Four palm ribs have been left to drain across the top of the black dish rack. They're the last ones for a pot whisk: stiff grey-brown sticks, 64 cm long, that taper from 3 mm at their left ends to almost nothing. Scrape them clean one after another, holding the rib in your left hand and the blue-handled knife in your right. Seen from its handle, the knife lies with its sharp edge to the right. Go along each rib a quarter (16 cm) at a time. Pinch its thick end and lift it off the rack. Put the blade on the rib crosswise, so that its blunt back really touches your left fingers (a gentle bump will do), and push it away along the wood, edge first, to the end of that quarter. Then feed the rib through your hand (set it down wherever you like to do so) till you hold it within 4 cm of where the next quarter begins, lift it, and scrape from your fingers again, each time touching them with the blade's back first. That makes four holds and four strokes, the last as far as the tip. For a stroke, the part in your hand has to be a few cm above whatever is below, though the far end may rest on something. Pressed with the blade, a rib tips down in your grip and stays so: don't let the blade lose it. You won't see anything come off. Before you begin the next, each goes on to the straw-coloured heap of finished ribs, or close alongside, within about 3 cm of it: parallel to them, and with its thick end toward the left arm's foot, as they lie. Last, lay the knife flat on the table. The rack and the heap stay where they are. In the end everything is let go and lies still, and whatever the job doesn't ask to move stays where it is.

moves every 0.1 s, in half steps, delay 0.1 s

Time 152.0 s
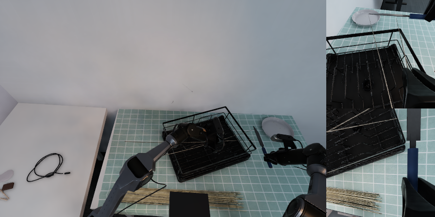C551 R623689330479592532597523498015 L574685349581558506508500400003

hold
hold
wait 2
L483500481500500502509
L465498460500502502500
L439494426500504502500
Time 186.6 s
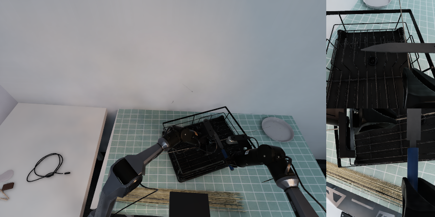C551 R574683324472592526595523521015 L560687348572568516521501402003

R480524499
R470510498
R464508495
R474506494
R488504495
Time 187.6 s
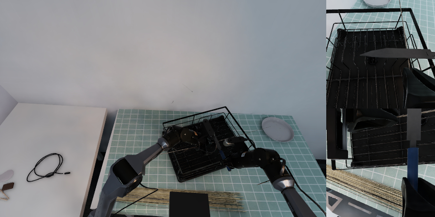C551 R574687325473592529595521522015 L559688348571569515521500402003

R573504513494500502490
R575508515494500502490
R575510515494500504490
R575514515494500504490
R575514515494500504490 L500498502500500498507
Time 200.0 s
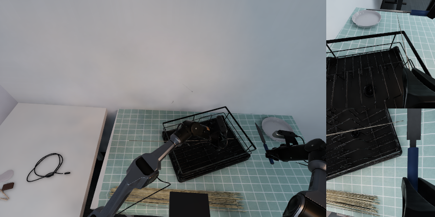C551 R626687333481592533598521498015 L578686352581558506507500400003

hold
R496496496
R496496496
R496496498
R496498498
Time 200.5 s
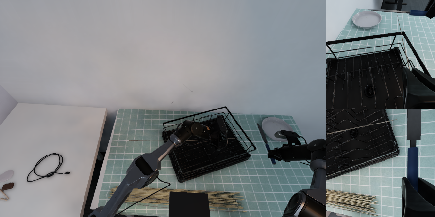C551 R627687333480592533597522498015 L578685352581558506507500400003

hold
hold
hold
hold
L481500479498500500509
L461498461498502502500
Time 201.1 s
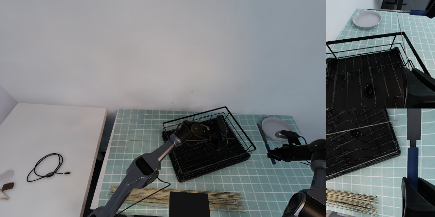C551 R627687333479592533597523498015 L578686352581558506507500400003

L435492428
L419486405502506500500
L422488381508506501500
L433492366512508503500
L453502349521510509500
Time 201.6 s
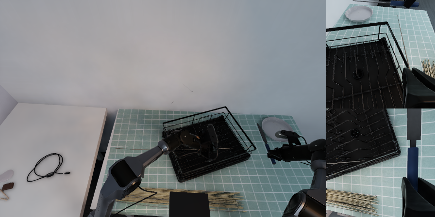C551 R627687333479592533597523498015 L563684335580560505505501400003

L469510338527510510500
L481520339533510512500
L483528345535508514500
L490544380525506516500
L494556414515502519500
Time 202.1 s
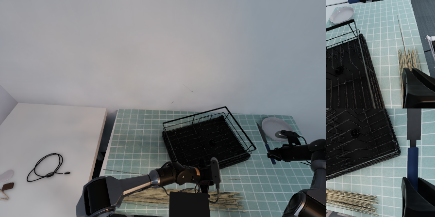C551 R627687333479592533597523498015 L558685305577564510497518402003

L501576450504498524500
L506592470494494530500
L511614483491492537500
L511624489489492539500
L506612496490494535500
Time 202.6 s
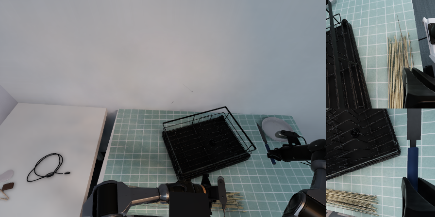C551 R627687333479592533597523498015 L559700293564576512495520402003

L498600500492496531500
L490580501494500524500
L484568505495500520500
L478560508495500518500
L477560510495500518500
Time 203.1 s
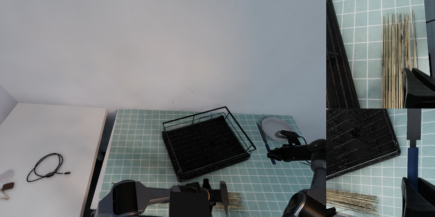C551 R627687333479592533597523498015 L560716292551586509494514401003

L471562512495500520500
L469566510495500520500
L474550508497500516500
L480536503499500512500
L482526501499500510500
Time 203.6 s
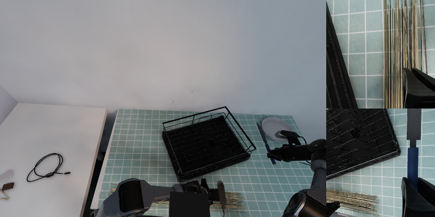C551 R627687333479592533597523498015 L557723294545589508493512401004

L484522501499500508500
L484522501499500508500
L484522501499500508500
L484520499499500508500
L488514499498500506500
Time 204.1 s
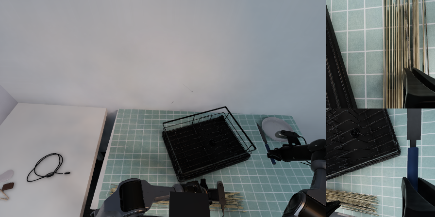C551 R627687333479592533597523498015 L556725295543590507493511401003

L492508499
L496504500
hold
hold
hold
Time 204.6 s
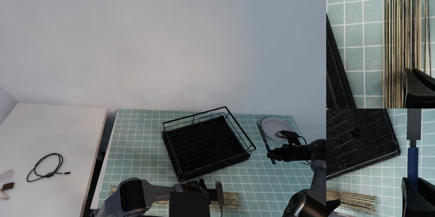C551 R627687333479592533597523498015 L555727295541591507493511401003

hold
R511508489500508496490 L504494500503500486500
R522516476497516492490 L504488500508500471500
R543534459497530484490 L506488502508500473500
R563548448496540476490 L512484505505500480500
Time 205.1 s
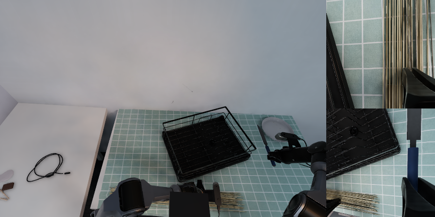C551 R628689330480592533597523494015 L553729294545589508493512401003

R565578447496542474490 L516480505503500486519
R561600454496540476490 L514478505503500490519
R550624464498536476490 L506460502503498492511
R544638473498532478490 L500440502501498492500
R537626483499526480490 L490416501502498494500
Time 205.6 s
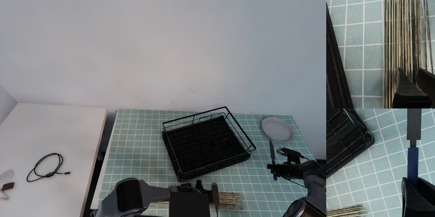C551 R636708319502595532594509468015 L554727294549587509494514401022

R529608490499522484490 L482402497
R522574496499514488490 L478396498
R514554501501506492490 L480392495
R506542506 L486402497
R502542506 L490412499502500494500
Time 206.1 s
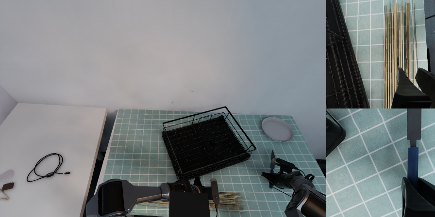C551 R640726316513595530590501457015 L549710294549587509494513401022

R502530506 L496440498504500494500
R502518504 L500462500504500496500
R502508504 L506474502
R500506504 L508478499502502494500
R500506502 L510478499502502494500
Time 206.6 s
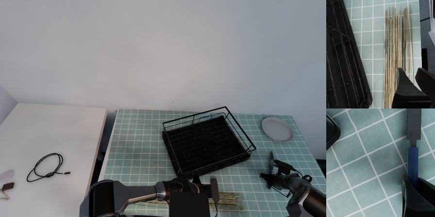C551 R641730316513594530590501456015 L547704294549587509495513401022

R500506502 L510478499504502494500
R500504502 L508480499502500494500
L506486500
L504492500
L502496500
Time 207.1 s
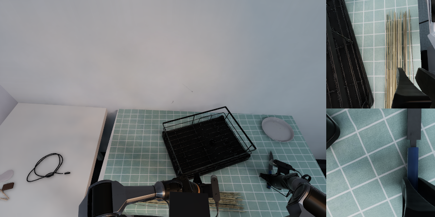C551 R641730317514594530590501457015 L548701294551586510495514401022

L502498498
R500500500500500500521
R500500500500500500521
R500500500500500500516
hold
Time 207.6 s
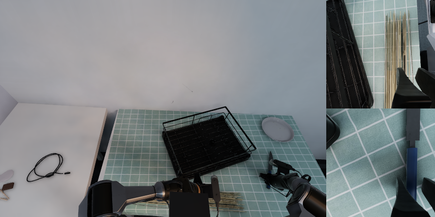C551 R641730317514594530590501457033 L548701293551585510494514401022

hold
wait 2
R495476490
R493450482
R486420473
R482402465
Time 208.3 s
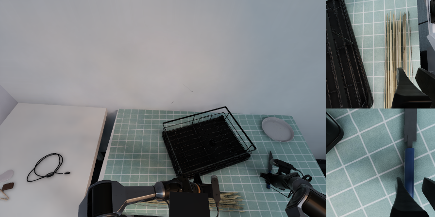C551 R640726316514594531590500457034 L548701293551585510495514401022

R488402465
R490412467
R494444476
R499470486
R501486492
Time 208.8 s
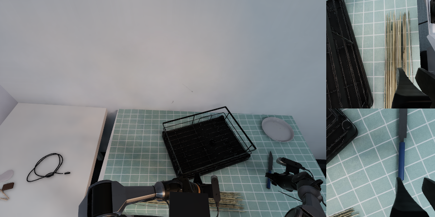C551 R637711311513594531591501458034 L548701293551585510495514401022

R504488496
R506488498
R506488498
R504492498
R502496498
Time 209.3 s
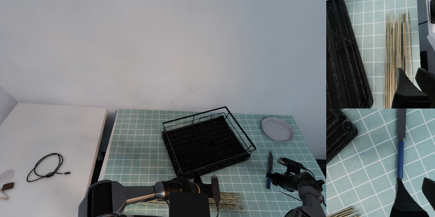C551 R637710310513594530591501458034 L548701294551585510495514401022

hold
hold
hold
hold
hold
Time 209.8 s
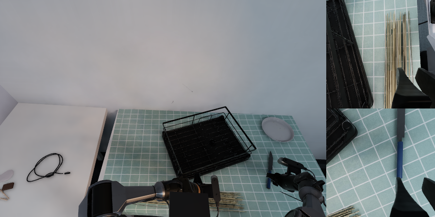C551 R637710310513594530591501457034 L548701294551585510495514401022

hold
hold
hold
hold
hold
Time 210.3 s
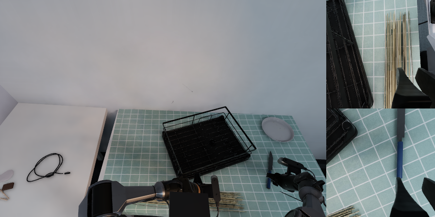C551 R637710310513594530591501457034 L548701294551585510495514401022

hold
hold
hold
hold
hold
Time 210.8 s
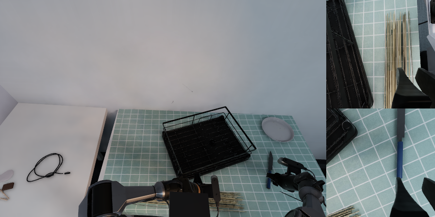C551 R637710310513594530591501457034 L548701294551585510495514401022

done
